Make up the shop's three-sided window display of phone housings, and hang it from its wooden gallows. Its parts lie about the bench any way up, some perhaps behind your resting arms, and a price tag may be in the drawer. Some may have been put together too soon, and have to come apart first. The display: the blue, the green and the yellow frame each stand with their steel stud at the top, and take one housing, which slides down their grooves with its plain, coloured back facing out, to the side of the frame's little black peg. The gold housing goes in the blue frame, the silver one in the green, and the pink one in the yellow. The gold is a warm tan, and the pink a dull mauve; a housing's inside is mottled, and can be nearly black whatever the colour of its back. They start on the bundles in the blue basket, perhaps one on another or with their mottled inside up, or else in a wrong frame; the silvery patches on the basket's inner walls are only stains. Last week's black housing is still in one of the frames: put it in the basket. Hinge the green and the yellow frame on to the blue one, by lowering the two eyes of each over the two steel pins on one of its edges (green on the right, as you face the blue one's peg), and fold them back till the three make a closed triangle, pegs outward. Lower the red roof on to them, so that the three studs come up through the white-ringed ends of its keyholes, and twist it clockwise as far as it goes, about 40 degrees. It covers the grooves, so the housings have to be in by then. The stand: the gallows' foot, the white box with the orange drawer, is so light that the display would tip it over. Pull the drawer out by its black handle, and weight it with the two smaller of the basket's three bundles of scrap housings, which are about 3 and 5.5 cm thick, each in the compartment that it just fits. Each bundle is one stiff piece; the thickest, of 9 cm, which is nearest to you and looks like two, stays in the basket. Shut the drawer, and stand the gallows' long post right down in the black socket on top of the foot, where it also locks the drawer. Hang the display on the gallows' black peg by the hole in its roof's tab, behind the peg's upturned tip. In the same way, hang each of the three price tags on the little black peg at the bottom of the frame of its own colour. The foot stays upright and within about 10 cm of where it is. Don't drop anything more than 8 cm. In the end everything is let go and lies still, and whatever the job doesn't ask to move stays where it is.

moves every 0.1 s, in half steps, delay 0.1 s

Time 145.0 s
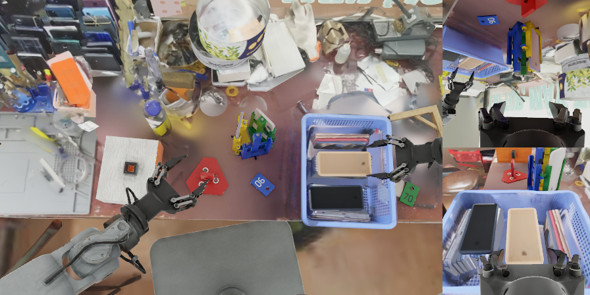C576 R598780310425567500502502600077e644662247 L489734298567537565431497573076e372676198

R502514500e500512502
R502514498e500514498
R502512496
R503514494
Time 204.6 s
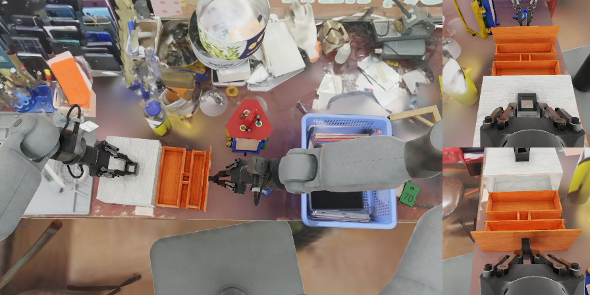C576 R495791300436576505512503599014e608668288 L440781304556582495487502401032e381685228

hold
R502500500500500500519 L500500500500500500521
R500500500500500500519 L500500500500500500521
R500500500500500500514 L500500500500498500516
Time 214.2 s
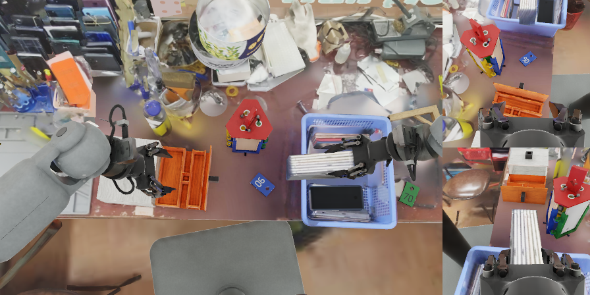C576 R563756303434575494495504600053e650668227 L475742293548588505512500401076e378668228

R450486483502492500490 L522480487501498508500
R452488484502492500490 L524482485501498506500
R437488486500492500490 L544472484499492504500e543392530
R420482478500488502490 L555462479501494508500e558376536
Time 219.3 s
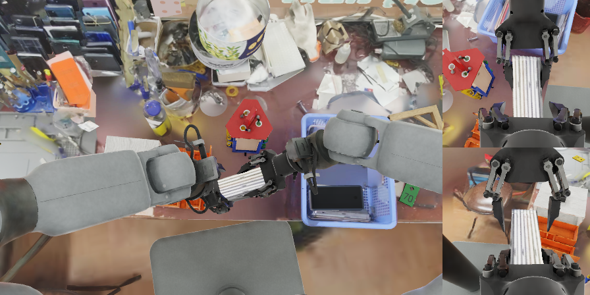C576 R511747289437575480475504597053e632648265 L505745286540591510523500403076e420612255

R498496500 L508512501
R496496499 L508512501
R498496500 L506512499
R498496500 L506512499
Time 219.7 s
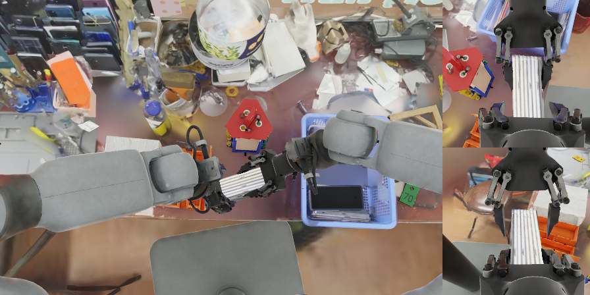C576 R511747288437575480475504597053e632648265 L506748286540591510523500403076e420615257

R498496502 L506506501
R498496502 L504502501
R498496500 L502500500500500498460e492508501
R496496499 L502502498500500498460e492508501
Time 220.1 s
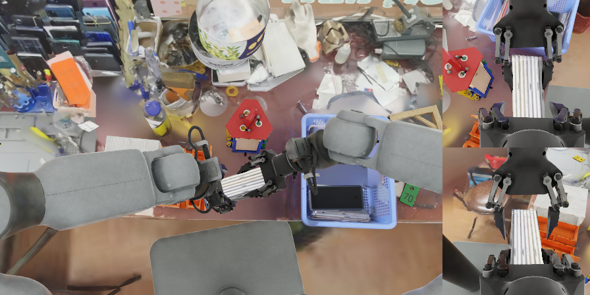C576 R511747288437575480475504597053e632648265 L507749286540591510523500403071e420616258

R498496500 L502502498500500500460
R498496500 L500500498500500500460
R498496500 L500500498500500500460
R498496500 L502500498500500500460
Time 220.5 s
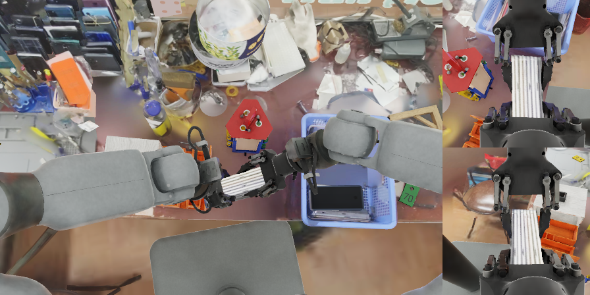C576 R511747289437575480475504597053e632648265 L507749286540591510523500403051e420616258

R496496499
R496496499
R498496500
R498496500
R498496500
R498496500
R498496500
R496496499
R496496499
R498496500
R498496500
R496496499
R496496499
R496496499502500500518
R496496499502500500518
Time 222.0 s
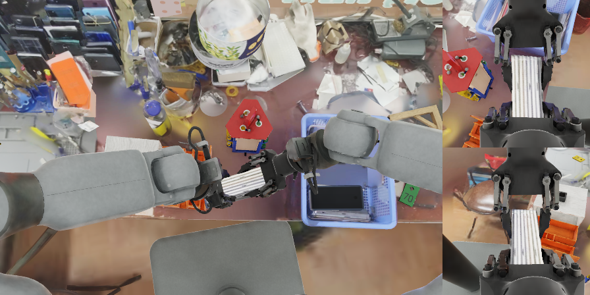C576 R511747289437575480475504597053e632648265 L507749286540591510523500403051e420616258

R498496500500500502516
R504504501500500500505
R504508501 L499498504
R504508501
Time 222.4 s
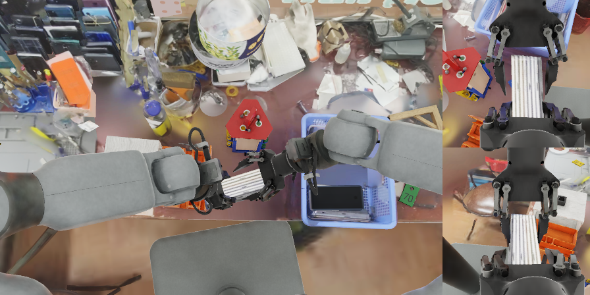C576 R510745288436574480474503597069e633648264 L507749286540591509523500403051e420617258

R506508501
R506508501
R504508501
R504508501
R506508501
R506508501
R504508501
R504508501
R506508501
R506508501
R504508501
R504508501
R506508501
R506508501
R526486505 L485506504500490500490
R545464512 L470510510500478500490
R546458518 L469512506500476500490
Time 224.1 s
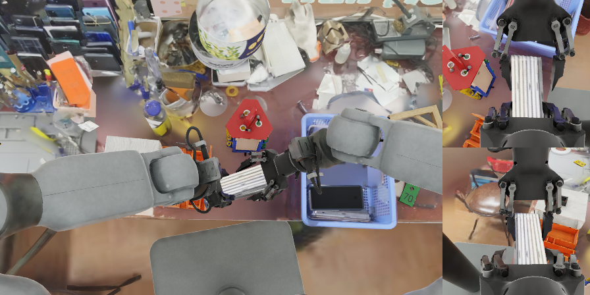C576 R512743288437574479473504596069e634648262 L505749288540591512528501404051e419617258

R527498512501518504500 L465514504498472500490
R510538501501532510500 L459516505498468500490
R505562478496534512500 L455520508498464500490
R503570474494534511500 L457520507498464498490
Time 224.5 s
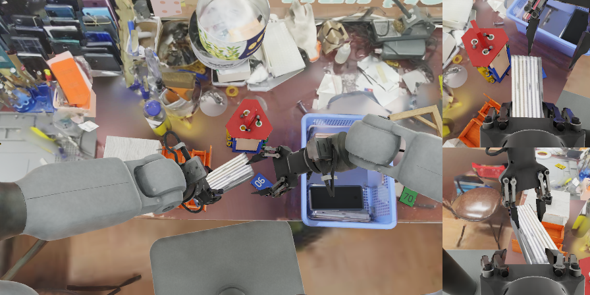C576 R516743291430571491487500599069e641653252 L497752291536591522549501413051e413619255

R503570474494534511500 L455520506498466498490
R504572472494532511500 L455518506498466500490
R504574472496532512500 L457518508498464500490
R504576470495532509500 L457518508498464500490e465534489
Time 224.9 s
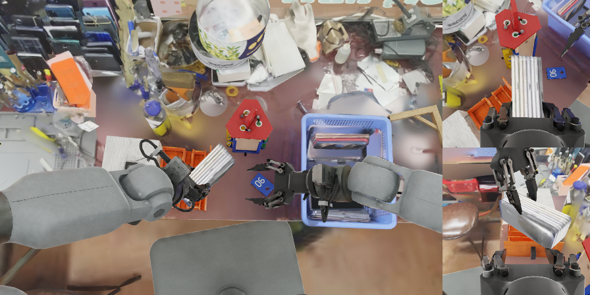C576 R516754290423563510512499599069e644660246 L488755294529591530570501429051e407622253

R504578466493532509500 L455520508498464500490e463536489
R501578464495532509500 L461518507498464498490
R503556464494516503500 L461516509498466498490
R503534464492500497500 L457518508498466500490
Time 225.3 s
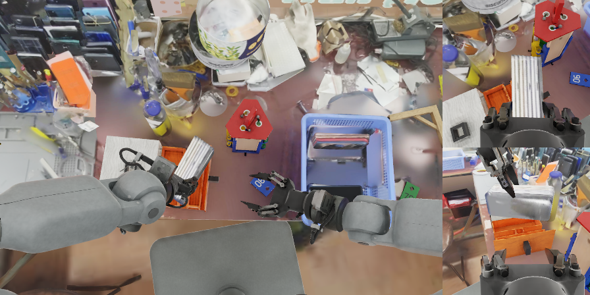C576 R516765288422556528535502594069e643663250 L478758297521591537587500450051e402627251

R504512488 L454520510498464500490
R503508492 L456518510498466500490e475532493
R503508494 L473512505498480500490e481526493
R503508494 L483512504500482498490
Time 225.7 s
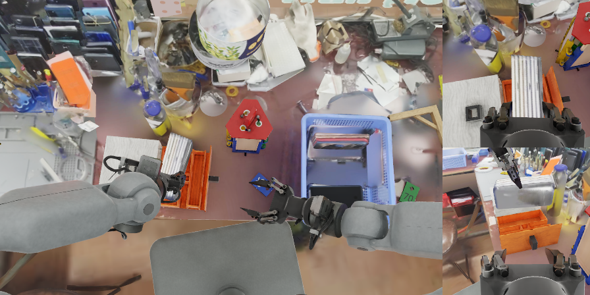C576 R516767286422557527535503594069e642664252 L469761299511591540596500472051e398632250

R503508494 L483514508500478498490
R505508495 L479516503498478500490
R505508495 L490508503500488500490
R502506496 L496510501
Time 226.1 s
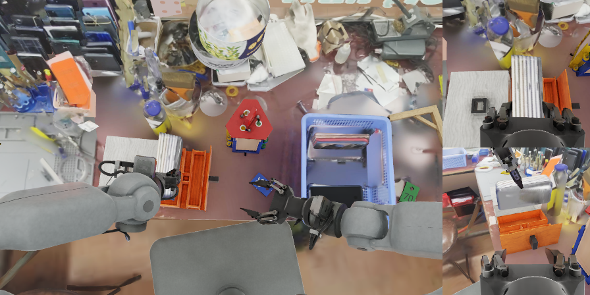C576 R516767286422557527535504594069e642664252 L466764301506591541599500486051e397635250

R502506496 L498514500
R502506496 L498516500
R502506496 L498514498
R503506494 L498514498
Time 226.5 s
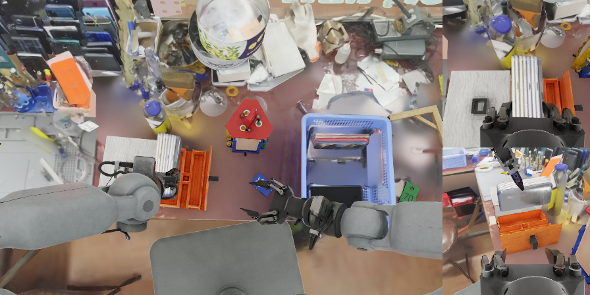C576 R515768286422557527535504594069e642664252 L465766301506591541599500487051e397637251

R502504496 L498514498e494516501
L498514498e494516501
L498508498
hold
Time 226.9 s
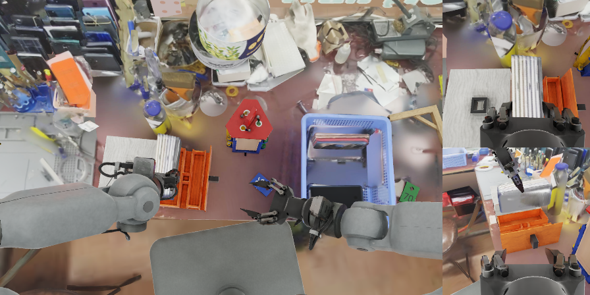C576 R516768286422557527535504594069e642664252 L465768301506591541599500486051e396639252

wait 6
L503514494498498502490
L503526490496496503490
L504528488496496503490
L503516494
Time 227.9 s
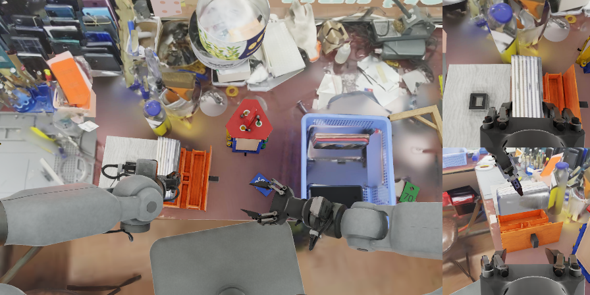C576 R516768285422557526534504594069e642664252 L465772300504592540599501488051e397641253

L502514498
L500514500
L500514500
L500514500
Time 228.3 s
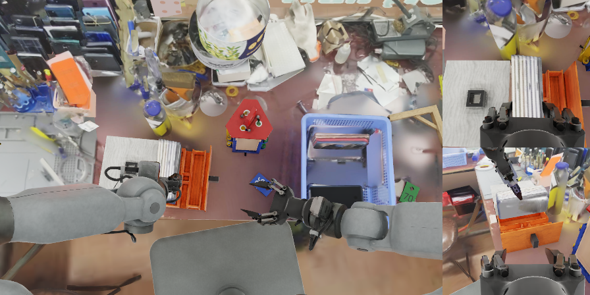C576 R516768285422557526535504594069e642664252 L465774299503592539599501489051e398643255

L500516500
L498516500e498518502
L498512498e496516501
L500506498
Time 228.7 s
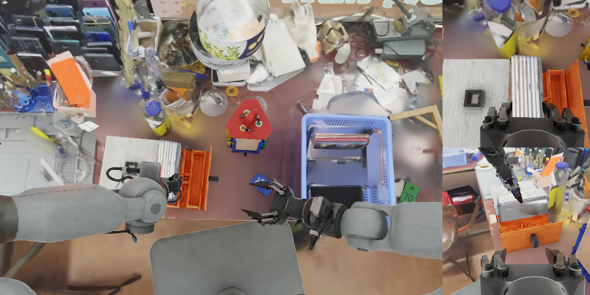C576 R516768285422557526535504594069e642664252 L465777299503592539599501489051e399645256

hold
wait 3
L500506502
L498514502500504500490
L500512500
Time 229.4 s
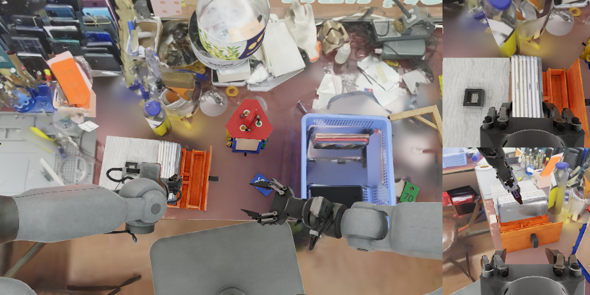C576 R516768285423557526535504594069e642664252 L465778300503592539599501488051e398646256

L499510496
L499512496
L498514498
L498514498
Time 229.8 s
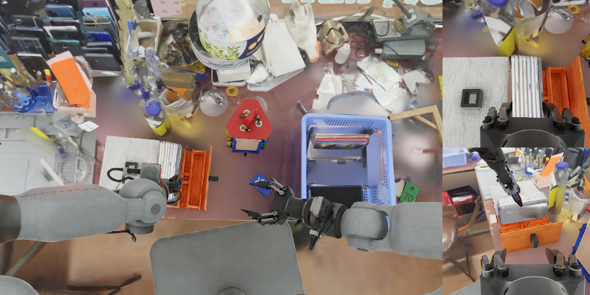C576 R516768285423557526535504594069e642664252 L465780300504592539599501487051e399648257

L500512498
L498512498
L500508498
L498504498
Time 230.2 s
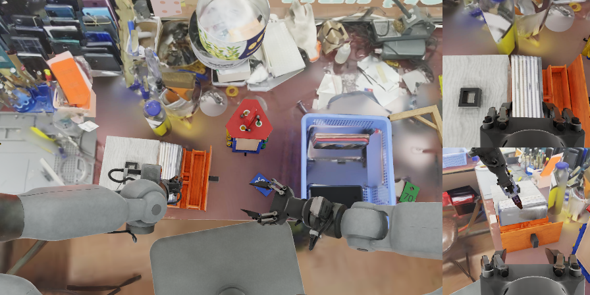C576 R516768285423557526535504594069e642664252 L465782300504592539599501487051e399649258

hold
hold
L500510498
L500518500
L500514498
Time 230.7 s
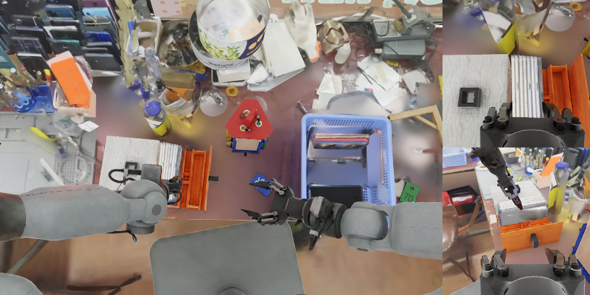C576 R516768285423557526535504594069e642664252 L465783300504592539599501487051e399650258

L498512500
L500514500
L500516498
L500514498
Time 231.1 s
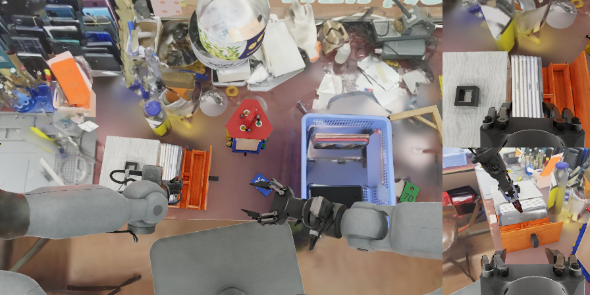C576 R516768285423557526535504594069e642664252 L465786300504592539599501487051e400652259

L500514500
L500514500
L500510498
L500506498
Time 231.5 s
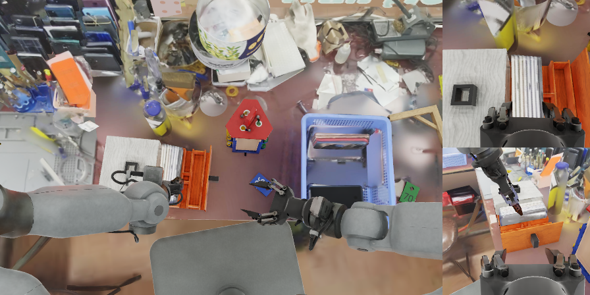C576 R516768285423557526535504594069e642664252 L465788300504592539599501487051e401653260

hold
L498502500500500502514
L498502498500500502508
L498502498500500500506e494506497
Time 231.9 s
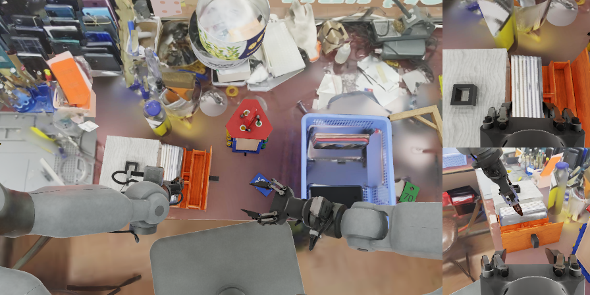C576 R516768285423557526535504594069e642664252 L465789300503592540599502487055e401653260

L499504496e495506495
L499504494
L499504494
L497504494
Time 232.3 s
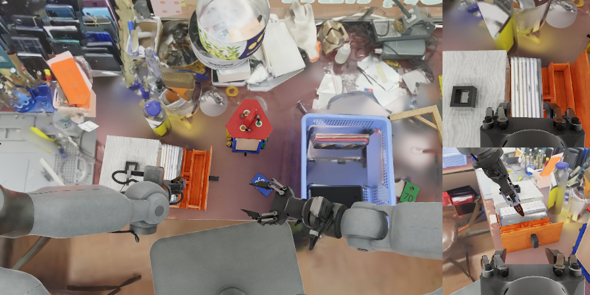C576 R516768285423557526535504594069e642663252 L465788301504591540599502487059e400653260

L497504494
L499504494
L499504494
L497504494
L497504494
L499504494
L499504494
L497504494
L497504494
L499504494
L499504494
L497504494
R526502515497496490477 L497480492
R552504531497494479477 L495458491
R561492556501498480484 L497442494
R537490543502500488500 L499464494
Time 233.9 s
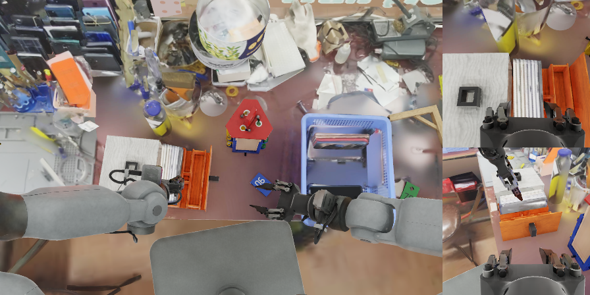C576 R523770287428566521531504595049e644662247 L464783300503592540599502487059e399650257

R537490543502498488500 L496474485500510500500e477488473
R551498541496494481500 L489474476500518500500e467484459
R561494558499496478500 L489468476500520498500
R537490543502498486500 L492482481500514498500
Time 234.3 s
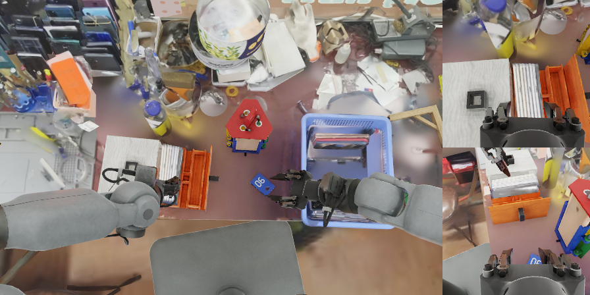C576 R532771293437576516528503596047e646662241 L463776298507591541598502479059e394646251

R535490539502496488500 L488484480500512498500
R551498539498494482500 L485480474500518500500
R562496554499496478500 L482474471500520500500
R536494537500496486500 L489486478498512500500
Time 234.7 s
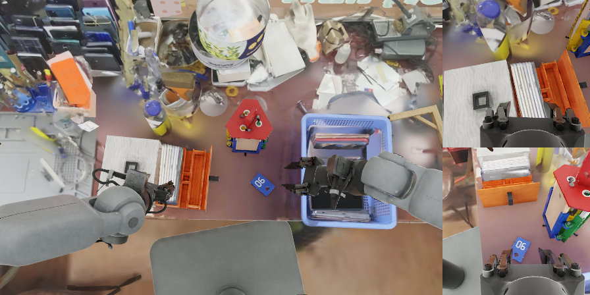C576 R542771300446583513525501597047e646661241 L461771295513590541594501467059e389642244

R536494537502494486500 L486486480500512500500
R551500539499494480500 L485480474500520498500e471490446
R560498552497494475500 L482476469500520498500e466490435
R534494537500496486500 L488486480500510500500
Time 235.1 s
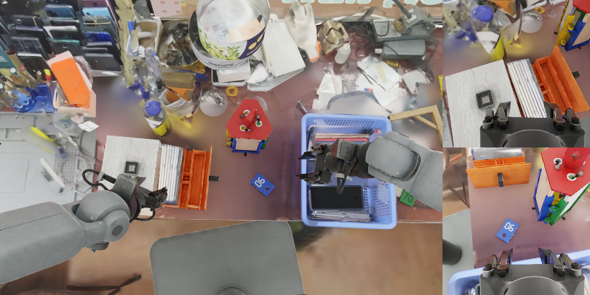C576 R552772306457590509522501598047e645659244 L458767291519590540589501455059e385638235

R536494537500494486500 L491484479500512500500
R552500535497492479500 L485478474500520498500
R564498551497494475500 L481476473500520498500
R536498533500496486500e475458537 L486486482500510500500
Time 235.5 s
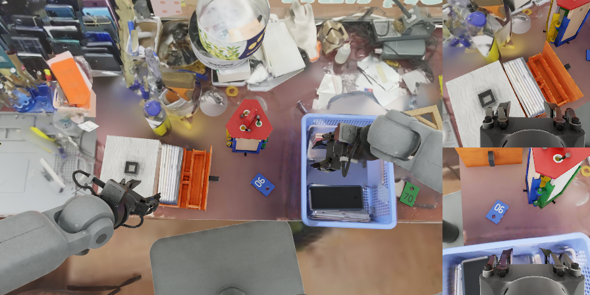C576 R562772312469595505517501598047e642654251 L456763288525589538583501444059e381636225

R538498533500496484500e471452541 L488486480500510500500
R556500535497492477500 L487480472500518498500
R562498548497492475500 L484474472500520498500
R538498531498496484500 L488486482500512500500e503474474
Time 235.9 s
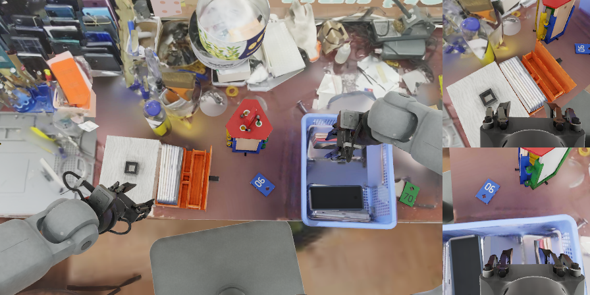C576 R571773319482598502514501599047e636646258 L453758284530588536576501435059e379634216

R537498529498494484500e463462538 L488486484500510500500e507470481
R545502528496494481500e454458542 L489484476498516500500
R548498536498494482500 L486482480500514498500
R537498529498494486500 L488486484500510498500
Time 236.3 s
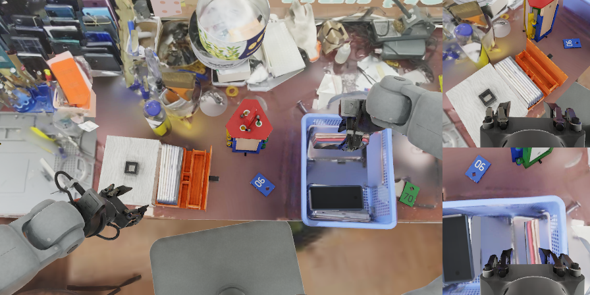C576 R580773324494600499511501599047e629640266 L451755281534588533568501427059e379630210

R528500520498496488500 L491490489500506500500e506482485
R513500510499498494500e473478519 L491488489500508500500e506480485
R503500504e478478513 L490488485500510500500
R503496504 L490490487500508500500
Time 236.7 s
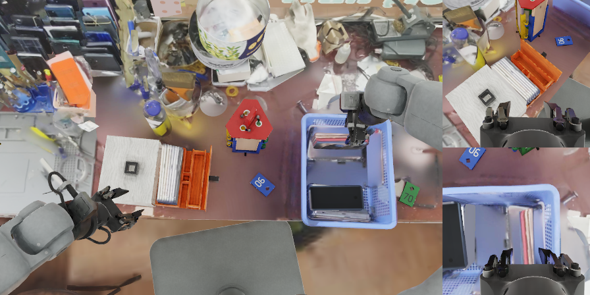C576 R584774327500600498509502600047e624637270 L450752279537587531563501422059e379627205

R499496506 L491492489500508500500
R498496504 L493494491500506498500
R498498504e485482508 L493494491500504500500e495508479
R498498504e481480510 L493494491500504500500e495510479
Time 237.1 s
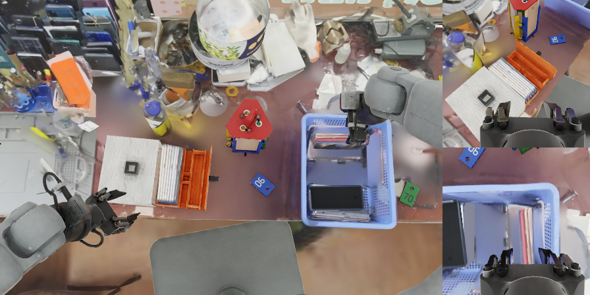C576 R585774327500600498509502600047e623635271 L448750277539587530558502419059e380625202

R501496504 L497494492500504498500
R499496504 L497496492498504498500
R499496504 L499498494
R498496504e492490503 Le497506494
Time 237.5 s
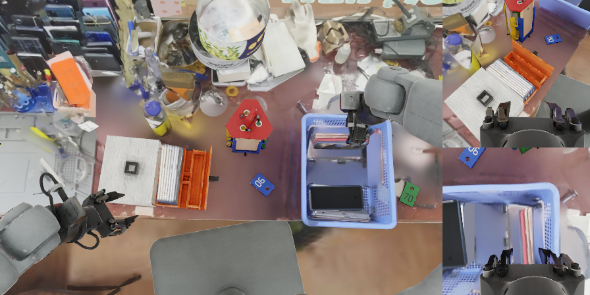C576 R585774327500600498509502600047e621633272 L448748276541587529555501417059e379626199

Re492492503 L498502498e497508496
hold
hold
hold
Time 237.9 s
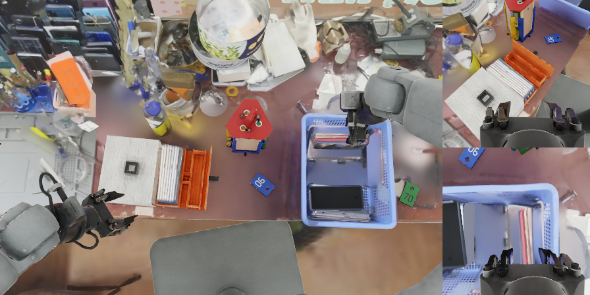C576 R585773327500600498509502600047e620633272 L448748276541587528555501417059e379627198

hold
R502524502
R501544504500498500500
R502548498
R500540498500498500500
R500532500
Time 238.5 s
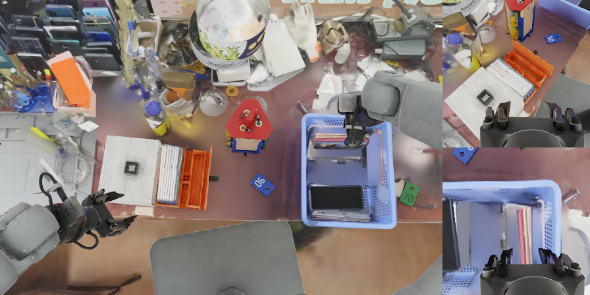C576 R585780328500600499508501600047e618636275 L447749276541587528555501417059e379627198

R500520498e482502516
R500516500e482498516
R504514501
R502516498
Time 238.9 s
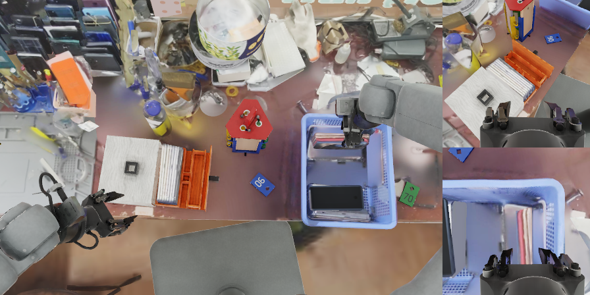C576 R585784328500600499507501600047e616637278 L447749276541587528555501417059e379627198

R502514496
R500514498
R498512502
R498512500
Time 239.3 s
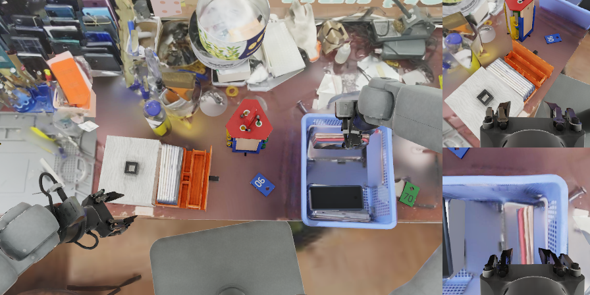C576 R585787328500600499507501600047e616638279 L447749276541587528555501417059e379627198

R498508500
R498506500
Re491498505
R498502502500498500460
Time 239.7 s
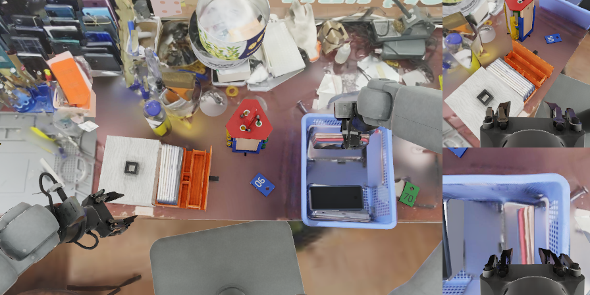C576 R585788328500600499507501600047e615639279 L447749276541587528555501417059e379627198

R502500500498498500460
R502498502500500500465
R502500502500500500474
R500500500500500500474
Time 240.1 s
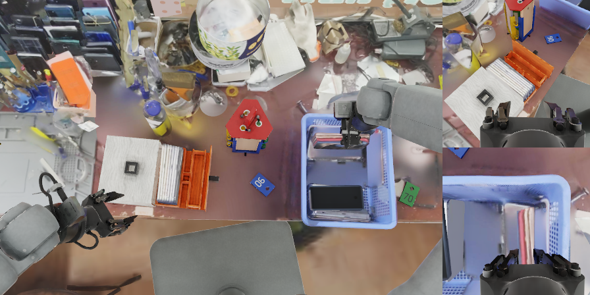C576 R585788328500600498506502600026e615639280 L447749276541587528555501417059e379627198

R500500500500500500474
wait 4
Re522516489
Re543534477
R496500499e552546470
R494502499e550550468
